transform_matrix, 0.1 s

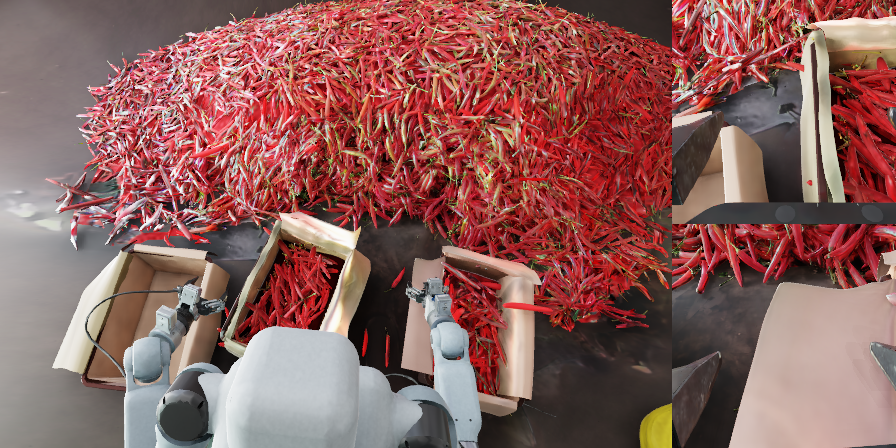R 433 -316 237, 76 12 -64, 16 -99 0, 94. L 304 337 393, 80 -19 -57, -23 -97 0, 101. Camera 33 -37 1537, 40 3 -92, 10 -99 2
right matrix: 0.630 0.164 0.759 0.433 0.108 -0.986 0.124 -0.316 0.769 0.004 -0.639 0.237; gripper: 0.094
left matrix: 0.553 -0.234 0.800 0.304 -0.132 -0.972 -0.193 0.337 0.823 0.002 -0.568 0.393; gripper: 0.101

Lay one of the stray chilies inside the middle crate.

right matrix: 0.690 0.030 0.723 0.447 0.014 -0.999 0.029 -0.291 0.724 -0.010 -0.690 0.238; gripper: 0.082
